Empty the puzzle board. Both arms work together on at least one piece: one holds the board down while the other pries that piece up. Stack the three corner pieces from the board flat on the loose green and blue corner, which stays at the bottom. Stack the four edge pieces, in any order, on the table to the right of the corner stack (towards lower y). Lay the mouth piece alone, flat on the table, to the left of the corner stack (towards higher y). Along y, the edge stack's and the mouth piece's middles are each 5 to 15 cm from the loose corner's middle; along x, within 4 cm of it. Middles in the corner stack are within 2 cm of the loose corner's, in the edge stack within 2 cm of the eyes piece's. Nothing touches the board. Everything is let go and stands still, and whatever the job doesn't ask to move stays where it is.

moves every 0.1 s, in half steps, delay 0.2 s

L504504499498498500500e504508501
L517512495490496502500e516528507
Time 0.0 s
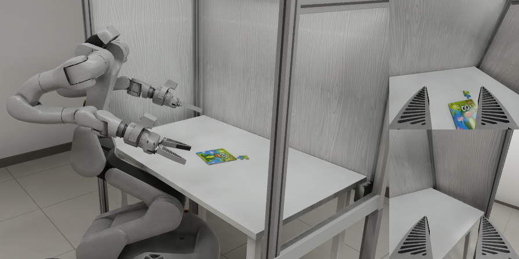C520 R497660607593534488487500401119e338620649 L510657739594532490500471404119e347622741

L534524484481494505500e536556518
L547536469475496508500e557580524
L558542449474500513500e576594529
L563542430474504517500e597602532
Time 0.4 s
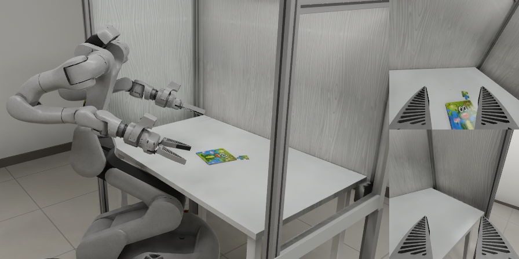C520 R497660607593534488487500401119e338620649 L516661736593535490505459409119e353630744

L564532412480512516500e613600533
L559520406490520514500e624590533
L550508412498524513500e628576532
L542494426506524509500e623560527
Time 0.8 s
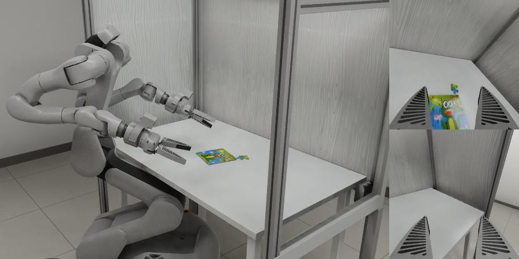C520 R497660607593534488487500401119e338620649 L526669719587544477505446416119e372648749

L535486445511520504500e610542523
L528484465512516500500e584526518
L519488478508512499500e555514511
L509494492504506499500e525506504
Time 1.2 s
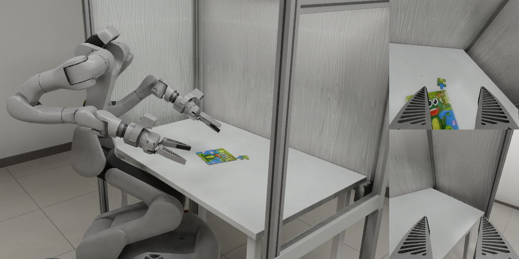C520 R497660607593534488487500401119e338620649 L532668707580550468496451413119e391657754

hold
hold
hold
hold
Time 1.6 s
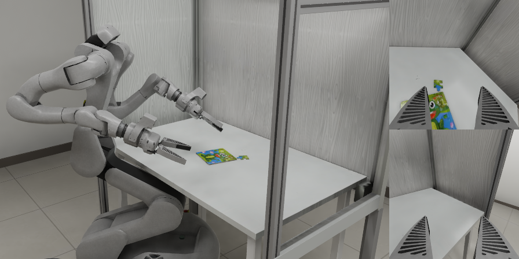C520 R497660607593534488487500401119e338620649 L533668706580550466493452412119e400659757

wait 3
L500512490529528501460
L503524481558556504460
L510522490563564503460e697414707
L512530508564562507460e700360702
L513534526559558510460e691328661
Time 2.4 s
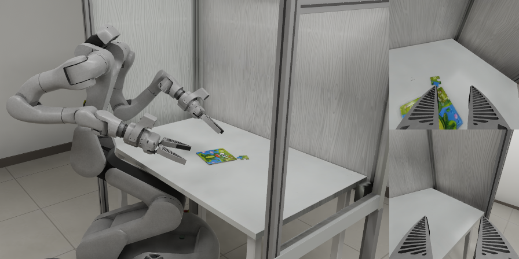C520 R497660607593534488487500401119e338620649 L531672700567561458468473409066e418651772

L519528541555552511479e670312614
L522518543543540513495
L525508538535534514500
L523506537531530515500e609334507
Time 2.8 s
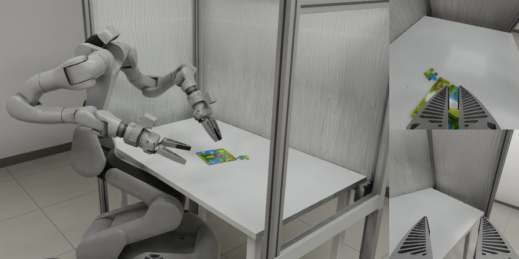C520 R497660607593534488487500401119e338620649 L528681702542582461436496423020e450623796

L532496543531524513500
L542486541526520512500
L543486535526520512500e583360455
L541486535526518510500e575370442
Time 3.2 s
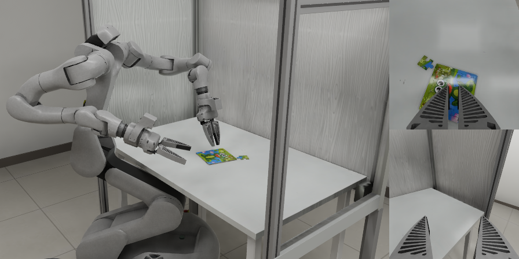C520 R497660607593534488487500401119e338620649 L526689708519594473421498438020e471595794

L542484531524518510500e571382429
L545482523522518508500
L538488518522520508500
L520504519522520510500
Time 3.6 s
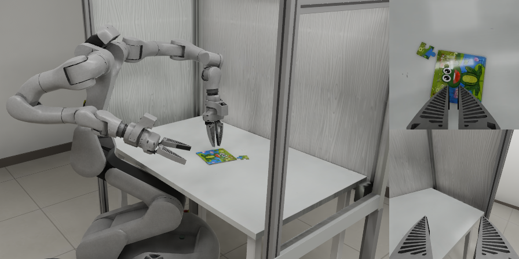C520 R497660607593534488487500401119e338620649 L529692717506599489414500448020e484576782

L517504517520520509500
L509504506511512504500
L505502493e507470470
L501508494e502470479
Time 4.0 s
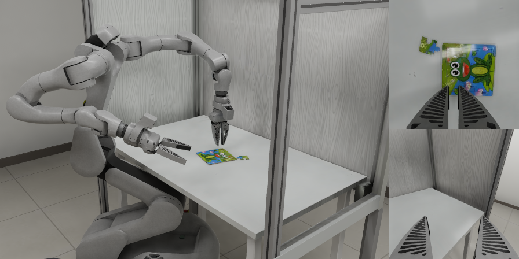C520 R497660607593534488487500401119e338620649 L531694722498600503409499459020e491567770

L514498489
L510502490
L501508496
L500510498e503478481
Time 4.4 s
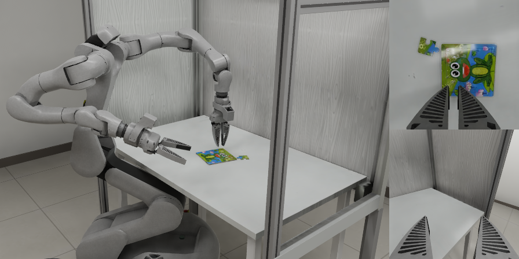C520 R497660607593534488487500401119e338620649 L532694722499600503409500459020e492563766

L498512498e502472475
L516496489
L510498490
L501506496
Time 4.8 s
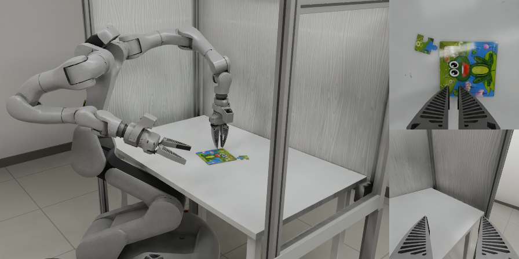C520 R497660607593534488487500401119e338620649 L532696722499600503409500459021e492561764

L500508498e501482482
L498506498e501482482
L512492490
L507498493
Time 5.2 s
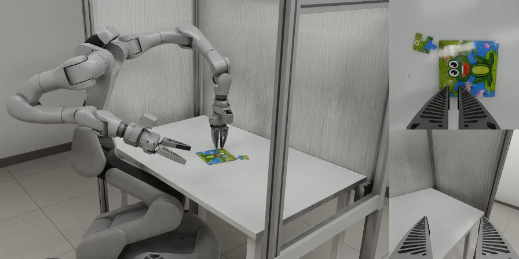C520 R497660607593534488487500401119e338620649 L532697722499600503409500459021e493559762

L503500493
L501500494
hold
hold
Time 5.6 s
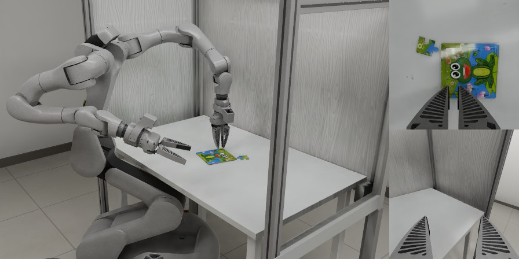C520 R497660607593534488487500401119e338620649 L532697722499600503409500459021e493559761

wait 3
L502510498
L504518497
L504520501
L503518504
L499516504e503494483
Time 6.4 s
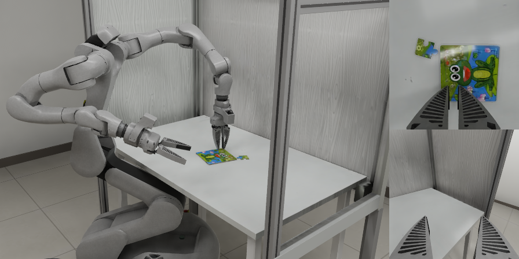C520 R497660607593534488487500401119e338620649 L533699720499600502409500459021e493559760

L499514504e503490481
L510504498
L506506501
L501508504
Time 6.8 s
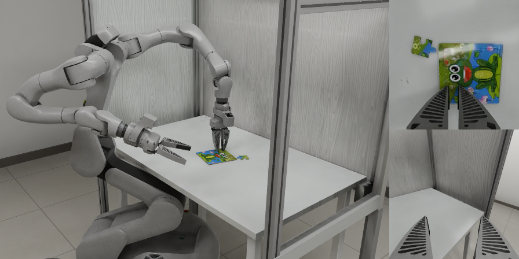C520 R497660607593534488487500401119e338620649 L533701721499600502409500459021e494559758

L499508504
L499508504
L499510504
L499508504e502496489
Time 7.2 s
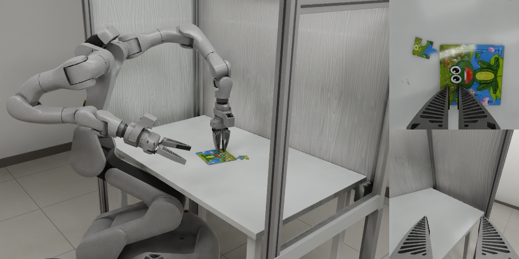C520 R497660607593534488487500401119e338620649 L533702720499600502409500459021e494559758

L501506504e500494490
L501504504
L501504504
L499504504
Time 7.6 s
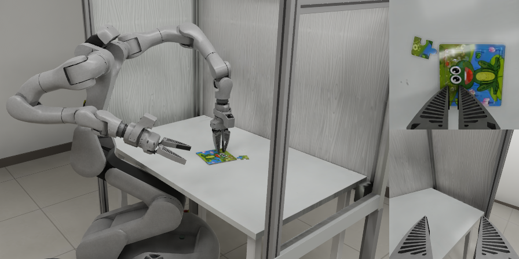C520 R497660607593534488487500401119e338620649 L533702720499600502409500459021e494559757

L499504504
L499504504
L499504504
L499504504
L499504504
L499504504
L499504504
L499504504
L499504504500500502488
L499504504500500502488
L499504504500500500495
L499504504
L499504504
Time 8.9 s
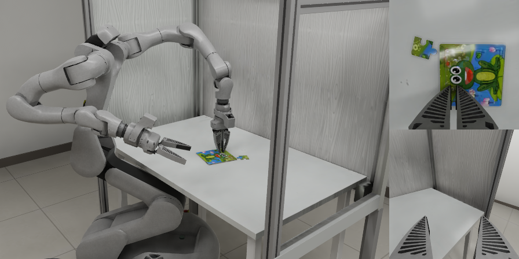C520 R497660607593534488487500401119e338620649 L533703720499600502409500459011e494559756

L499502504
L498500502
L500498498
L500496500
L498494500
L498492502
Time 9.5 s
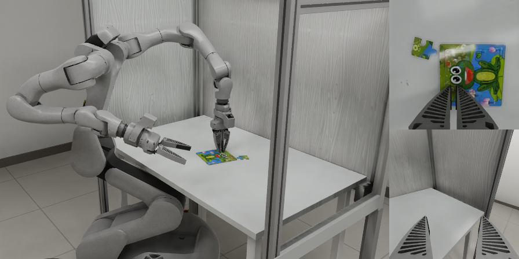C520 R497660607593534488487500401119e338620649 L533702720499600502409500459011e494559757

L498492502
L499494504
L498496502e499492492
L498498502e501492492
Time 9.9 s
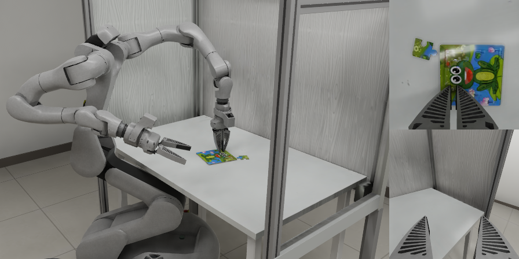C520 R497660607593534488487500401119e338620649 L533702720499600502409500459011e494558756

L502496500
hold
hold
hold
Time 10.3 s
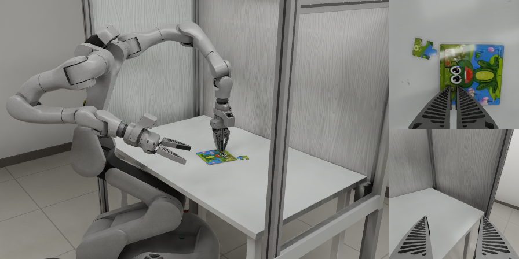C520 R497660607593534488487500401119e338620649 L533701720499600502409500459011e494557756

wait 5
L513488492500510498500
L524478484499518496500
L554478458499524492500
L575484442498528490500
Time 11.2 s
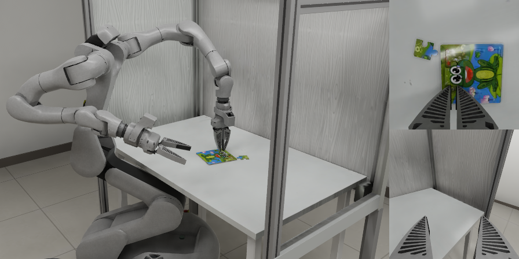C520 R497660607593534488487500401119e338620649 L537698719501600502406502467011e494556752

L595492428496532490500
L600500423497534492500
L593508427499532492500
L581514431499530492500e511552437
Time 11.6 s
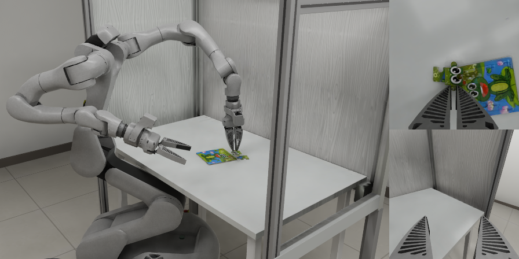C520 R497660607593534488487500401119e338620649 L554696708507600500401507485011e495558743

L558520447499528494500e510548462
L536530461497524494500
L516532477497518496500
L508530486498514498500
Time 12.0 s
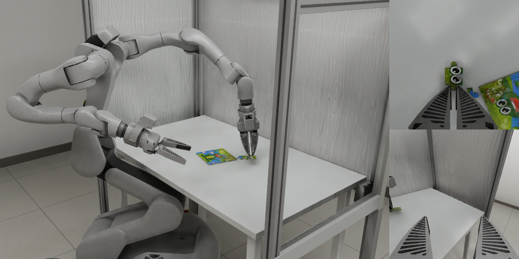C520 R497660607593534488487500401119e338620649 L568699698513599497401513505011e497565733

L501520496500508500500
L495510497
L496504499
L498504498
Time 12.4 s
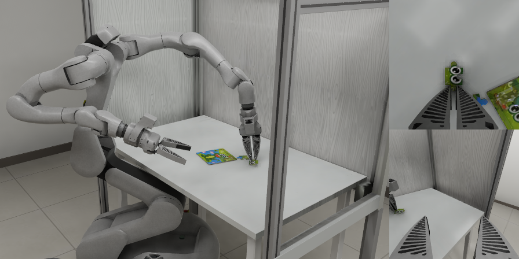C520 R497660607593534488487500401119e338620649 L570702696514599496402514511011e497568732

L498504498
L498504500
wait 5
L500498500500500500512
L500494500500500500512
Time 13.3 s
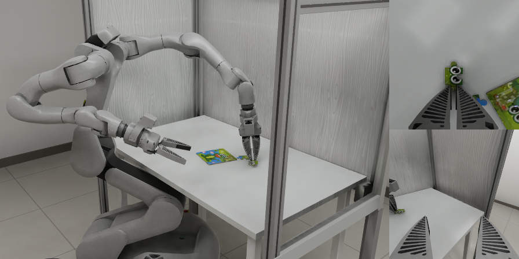C520 R497660607593534488487500401119e338620649 L569702696514599496402514511011e497568732

L490482504502514500508
L485470507502528502500
L466468514503538504500
L451472523505544503500
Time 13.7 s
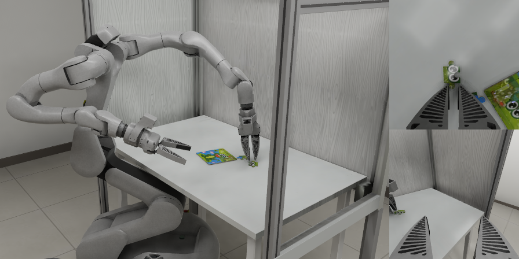C520 R497660607593534488487500401119e338620649 L566700698512599496404512525021e497564735

L430478529505550503500
L420482532505552503500
L418488533505552503500
L420490532505554503500
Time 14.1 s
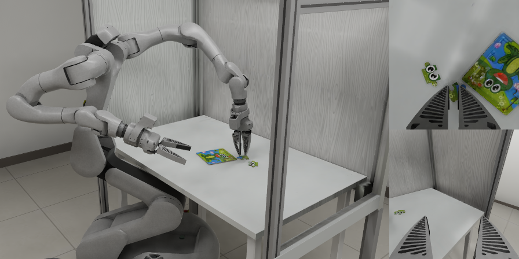C520 R497660607593534488487500401119e338620649 L553698705508600498416508553021e495557742

L431494524503550504500e487476541
L444498518503548504500e489486532
L458506514503540506500
L469508509505536503500
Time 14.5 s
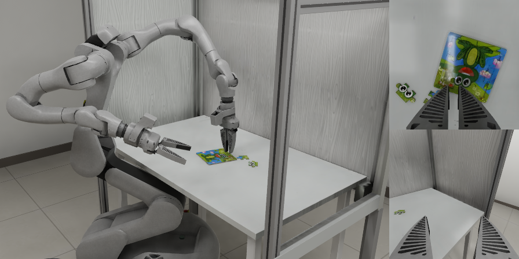C520 R497660607593534488487500401119e338620649 L539698712504600500444502583021e493551749

L485510505502528502500
L491512497500520502500
L499508496500510500500
L499504496
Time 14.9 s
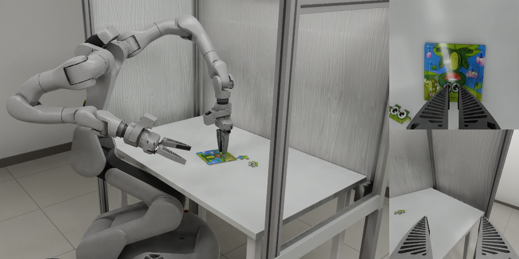C520 R497660607593534488487500401119e338620649 L536700714502600501458500591021e492551750

L501500496
L501500496
L501500496
L501500496
L501498496
hold
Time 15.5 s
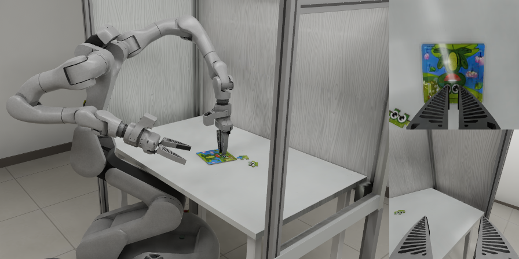C520 R497660607593534488487500401119e338620649 L535701714502600501460500592021e493551749

hold
L504504499
L504508501
L504506501
L500506502
L500506500
L498506500
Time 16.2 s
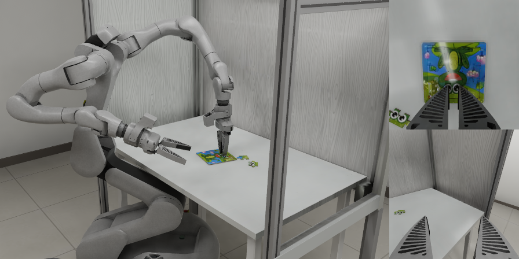C520 R497660607593534488487500401119e338620649 L536702714503600501460500592021e493552749

L500504500
L500504502
L500506502
L500506502
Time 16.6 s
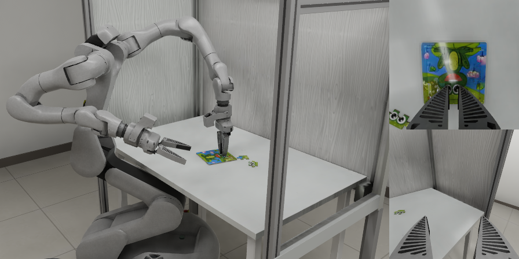C520 R497660607593534488487500401119e338620649 L536702714503600501460500592021e493552749

L500504502
hold
hold
L500502502500500500487
L500502502500500500487
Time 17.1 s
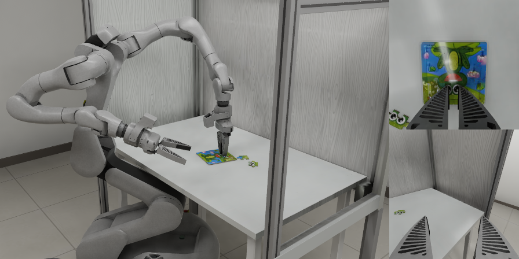C520 R497660607593534488487500401119e338620649 L536702714503600501460500592021e493553749

L498498502500500502494
hold
hold
hold
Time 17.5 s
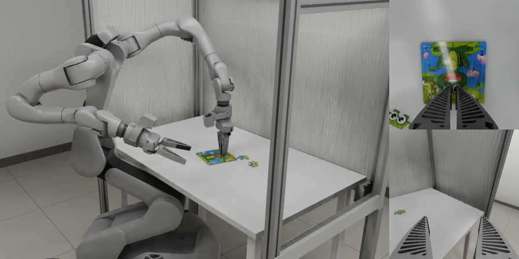C520 R497660607593534488487500401119e338620649 L536702714502600501460500592011e493553749

L498498498
L500496498
L500494498
L500494498
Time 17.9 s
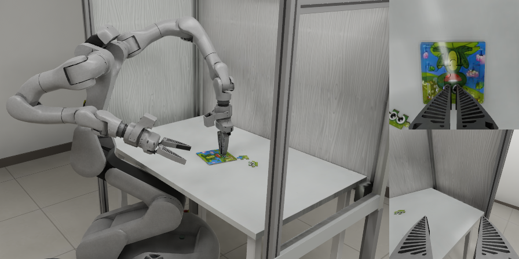C520 R497660607593534488487500401119e338620649 L536702714502600501460500592011e493552749

L500492498
L500490498
L500492498
L500496498
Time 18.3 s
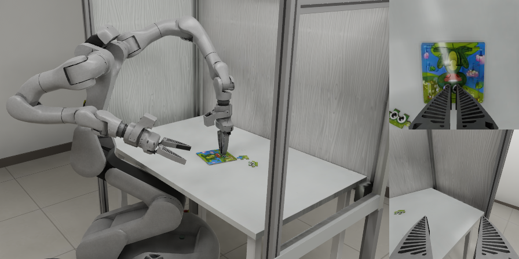C520 R497660607593534488487500401119e338620649 L536701714502600501460499592011e493552749

hold
hold
L503488504500484500500
L508478509500470500500
L527478526500460498500
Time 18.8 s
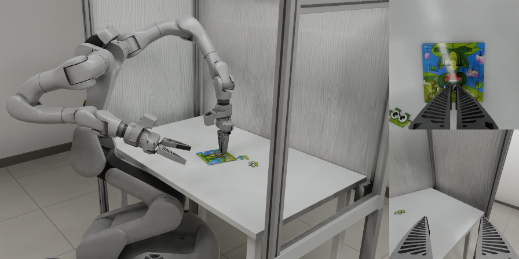C520 R497660607593534488487500401119e338620649 L535700713501600501456499590011e493551750

L535484537500456498500
L545490549500450498500
L550494554500446498500
L551500558500444500500
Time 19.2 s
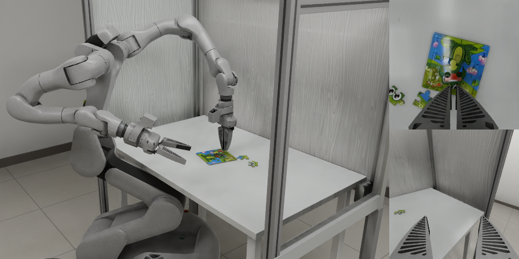C520 R497660607593534488487500401119e338620649 L540696719501600500431500573011e492551753

L547506557500444500500
L539512550500448500500
L532516545500450502500
L522522535502456502500
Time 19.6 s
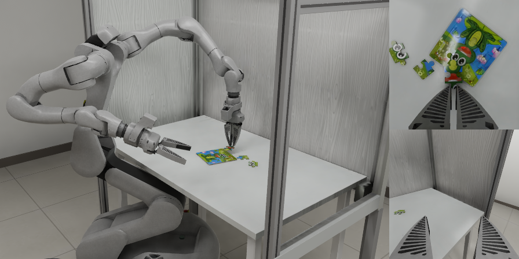C520 R497660607593534488487500401119e338620649 L550697729500600499407501538011e493555756

L515526528502462502500e508532509
L509526515502472500500e508528509
L499530518502478502500
L500518510500488500500
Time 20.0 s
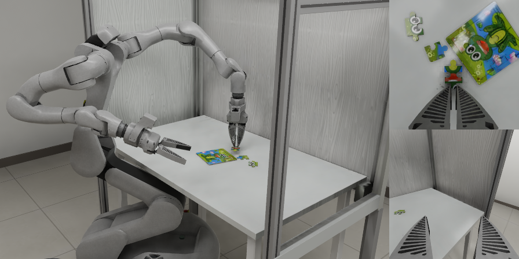C520 R497660607593534488487500401119e338620649 L553700732500600500401500516011e494559757

L503508506
L503504504
L503504504
L503502504
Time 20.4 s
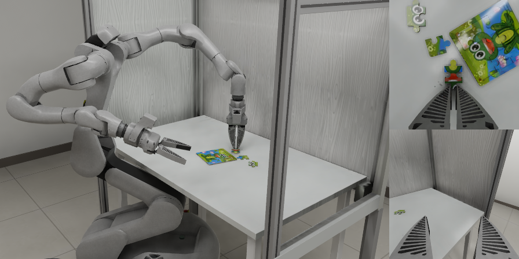C520 R497660607593534488487500401119e338620649 L552702733499600499401499512011e494561757

L503502504
hold
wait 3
L500498500500500500512
L500494500500500500512
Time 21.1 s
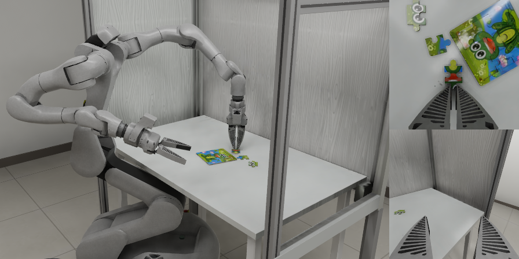C520 R497660607593534488487500401119e338620649 L553702733500600500401500511011e494561758

L488478490500488500508
L476462478500478500500
L450466456500470498500
L428476439500466498500
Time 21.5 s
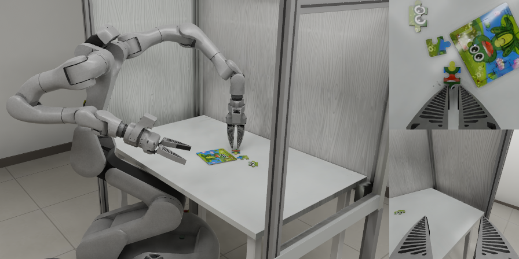C520 R497660607593534488487500401119e338620649 L550699731499600499400499503021e493559758

L412488436500464500500
L412498436500464500500
L423510455500468502500e505532517
L438518470502470502500e508536511
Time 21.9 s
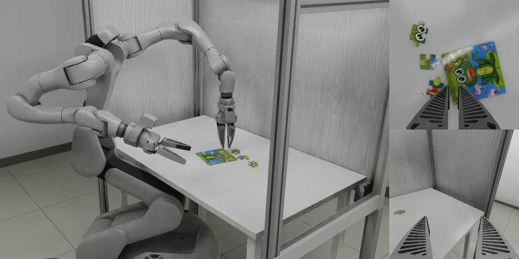C520 R497660607593534488487500401119e338620649 L533695714502600497403501474021e492557761

L461524488502476502500
L481524497500484502500
L494516499500492502500
L498510498e502490486
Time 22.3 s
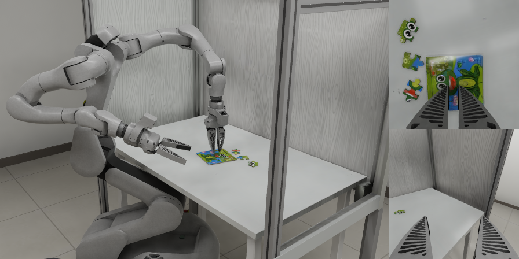C520 R497660607593534488487500401119e338620649 L526698711501600497408500460021e493560762

L500506498e501484484
L509500492
L505498491
L501500494
